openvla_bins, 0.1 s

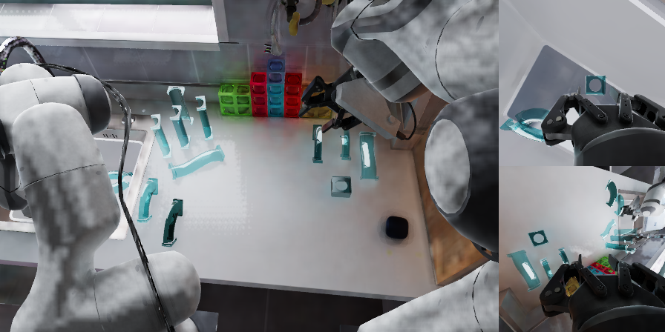R 143 -102 903, -52 41 75, -82 -50 -29, 64. L -538 168 1211, 15 72 68, -91 37 -19, 69. Camera 1117, -6 -53 -84

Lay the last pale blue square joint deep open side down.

128 128 128 128 128 128 187 128 128 128 128 128 128 203
